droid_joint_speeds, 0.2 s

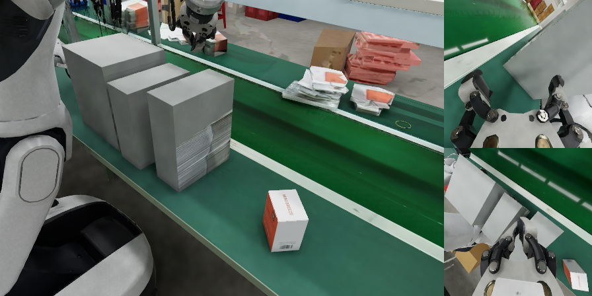R joints -50 42 45 -132 27 -32 32, 284 -302 334, 35 56 -75, 60 -75 -28, 0. L joints 96 -64 -87 -87 10 -56 -54, 304 156 91, 28 -94 -21, -62 -34 71, 120. Camera -224 -823 561, 62 51 -60, 65 -76 4

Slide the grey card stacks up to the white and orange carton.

[-0.20, -0.19, 0.61, -0.24, 0.06, 0.33, 0.22, 1.00, -0.47, 1.57, 1.95, 0.08, 1.04, -0.02, 3.19, 0.00]
